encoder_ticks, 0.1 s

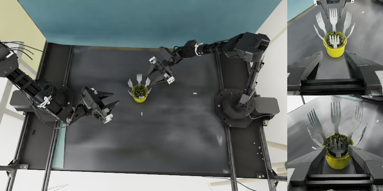R joints -37 20 28 89 68 -134, 94 -26 132, -60 74 -29, 79 62 -4, 36. L joints -38 -9 49 -101 -65 56, -27 128 188, 58 -71 -40, -78 -62 -3, 37. Camera -307 -13 951, 36 1 -93, 3 -100 0
1627,2274,2370,3055,2824,523,36,1619,1945,2610,902,1303,2689,37

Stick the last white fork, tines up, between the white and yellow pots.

1546,2235,2389,2992,2882,541,37,1619,1945,2610,902,1303,2689,38
